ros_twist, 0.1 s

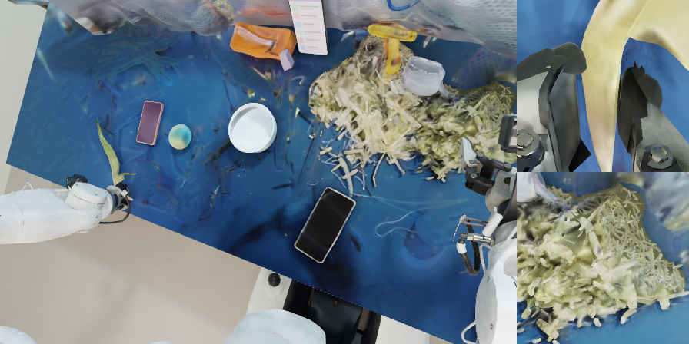R 463 -245 240, 82 11 -56, 14 -99 0, 120. L 157 625 29, 4 45 -89, 98 -19 -5, 14. Camera 333 -126 775, 0 41 -91, 26 -88 -40

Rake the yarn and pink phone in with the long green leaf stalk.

right_twist: {linear: {x: 0.000, y: 0.000, z: 0.000}, angular: {x: 0.00, y: 0.00, z: 0.00}}
right_gripper: {position: 0.120}
left_twist: {linear: {x: 0.014, y: -0.008, z: -0.021}, angular: {x: -0.02, y: -0.07, z: 0.10}}
left_gripper: {position: 0.000}
